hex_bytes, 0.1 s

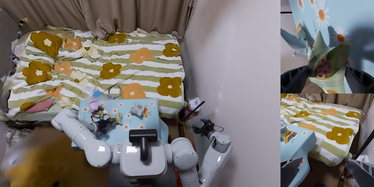R 432 1142 375, -33 58 74, 92 2 39, 79. L -208 1315 451, 65 55 52, -62 78 -5, 53. Camera 1383, 2 88 47, 100 -2 0

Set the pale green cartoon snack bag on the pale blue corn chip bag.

8008008008008008000007F57B57E48008008005D7
